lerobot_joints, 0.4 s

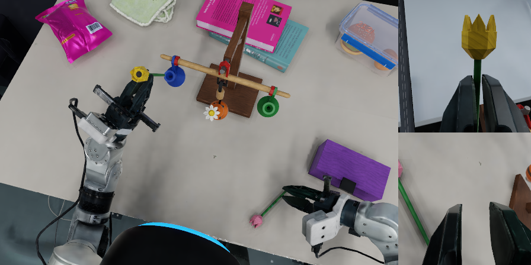R joints -19 -72 24 16 14 -62 52, 230 -159 100, 18 83 -53, 68 29 67, 18. L joints -19 20 7 -13 -28 -26 -29, 307 134 303, 54 -43 72, -41 -88 -22, 5. Camera 88 -9 693, 36 9 -93, 25 -97 0
{"right_j1.pos": -19.0, "right_j2.pos": -72.1, "right_j3.pos": 24.5, "right_j4.pos": 15.6, "right_j5.pos": 14.0, "right_j6.pos": -61.6, "right_j7.pos": 51.8, "right_grip.pos": 21, "left_j1.pos": -18.8, "left_j2.pos": 19.8, "left_j3.pos": 7.1, "left_j4.pos": -12.5, "left_j5.pos": -28.0, "left_j6.pos": -26.4, "left_j7.pos": -29.0, "left_grip.pos": 6}

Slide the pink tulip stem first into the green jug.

{"right_j1.pos": -15.4, "right_j2.pos": -78.3, "right_j3.pos": 19.4, "right_j4.pos": 0.2, "right_j5.pos": 1.1, "right_j6.pos": -50.7, "right_j7.pos": 53.9, "right_grip.pos": 23, "left_j1.pos": -19.0, "left_j2.pos": 19.7, "left_j3.pos": 6.9, "left_j4.pos": -12.4, "left_j5.pos": -28.0, "left_j6.pos": -26.6, "left_j7.pos": -29.0, "left_grip.pos": 3}
